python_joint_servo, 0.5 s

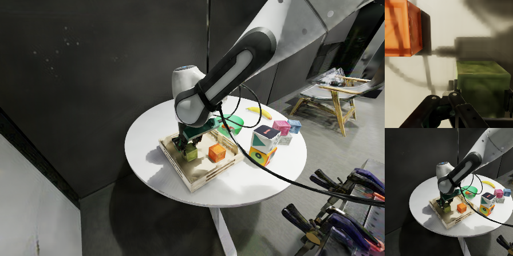R joints 19 53 2 -86 -2 138 25, 661 252 45, -1 1 -100, 4 100 1, 49. Camera 277 484 476, 69 -45 -57, -57 -82 -4
arm.servo_j([0.329, 0.919, 0.039, -1.496, -0.039, 2.411, 0.431])
arm.gripper.move(0.049)

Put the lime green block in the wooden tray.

arm.servo_j([0.329, 0.927, 0.040, -1.488, -0.058, 2.416, 0.453])
arm.gripper.move(0.009)
